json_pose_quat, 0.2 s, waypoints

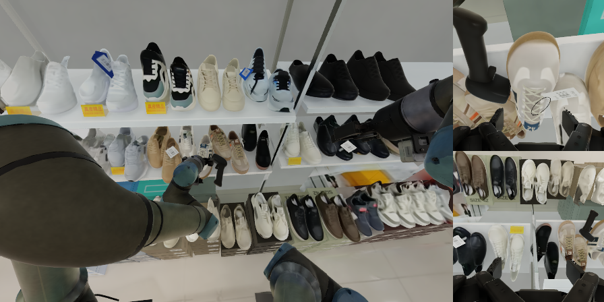R 377 -378 474, 48 -1 -88, 1 100 -1, 88. L 604 63 123, 73 -10 -67, 14 99 0, 81. Camera 81 6 795, 64 -9 -76, -9 -100 4
{"right": {"position": [0.377, -0.378, 0.474], "rotation": [0.247, 0.002, 0.969, -0.005], "gripper": 0.088}, "left": {"position": [0.604, 0.063, 0.123], "rotation": [0.404, 0.064, 0.912, -0.028], "gripper": 0.081}}

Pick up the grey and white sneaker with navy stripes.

{"left": {"position": [0.607, 0.061, 0.120], "rotation": [0.407, 0.068, 0.910, -0.030], "gripper": 0.080}}
